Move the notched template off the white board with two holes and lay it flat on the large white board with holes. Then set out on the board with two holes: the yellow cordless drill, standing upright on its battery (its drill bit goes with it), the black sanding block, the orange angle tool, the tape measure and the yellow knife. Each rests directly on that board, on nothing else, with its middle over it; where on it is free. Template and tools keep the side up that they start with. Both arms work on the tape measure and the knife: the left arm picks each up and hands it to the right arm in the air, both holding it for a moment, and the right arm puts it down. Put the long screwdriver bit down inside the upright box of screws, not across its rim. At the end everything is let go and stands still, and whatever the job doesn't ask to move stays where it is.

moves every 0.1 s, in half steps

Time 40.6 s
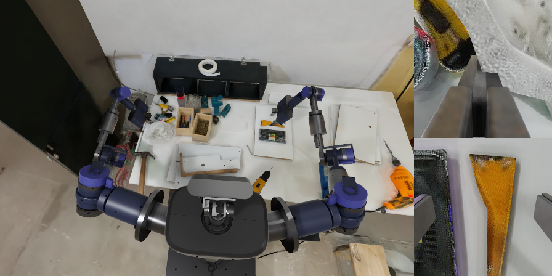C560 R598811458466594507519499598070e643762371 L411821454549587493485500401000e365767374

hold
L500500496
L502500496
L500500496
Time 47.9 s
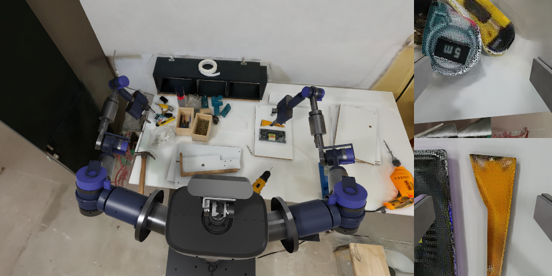C560 R598811458466594507519499598070e643762371 L408816465549587491478502402071e370755386

L501498514
L501496512
L499498510
L501500510502502500500
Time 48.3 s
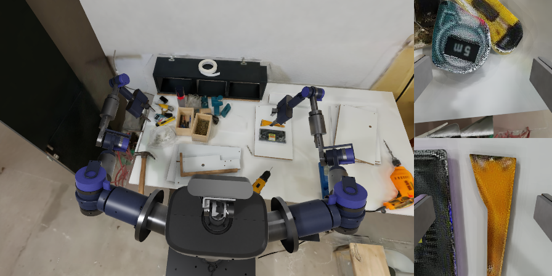C560 R598811458466594507519499598070e643762371 L408816468549587490478502403071e372752388

L501500510
L501498510
L498498508
L498498506
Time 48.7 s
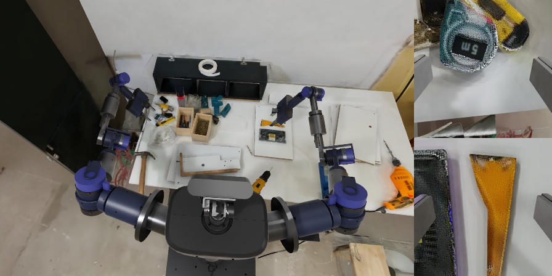C560 R598811458466594507519499598070e643762371 L408816469549587491477502403071e373750390

L500500506
L500500506
L500498506
L500498506
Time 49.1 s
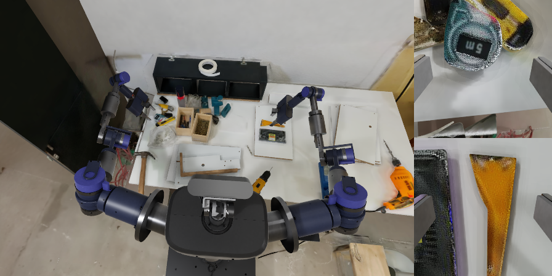C560 R598811458466594507519499598070e643762371 L408815470549587491477502403071e373749391

L500500506500502500500
L498500506
L500498506
L500498504
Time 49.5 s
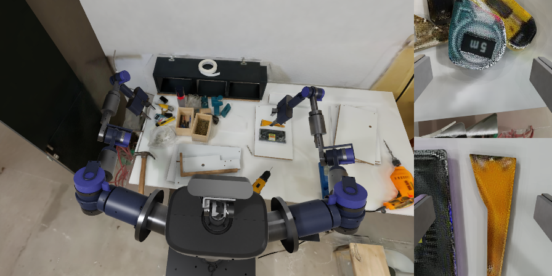C560 R598811458466594507519499598070e643762371 L408815471549587490476502403071e375747393

L500500504
L498500506
L500500506
hold
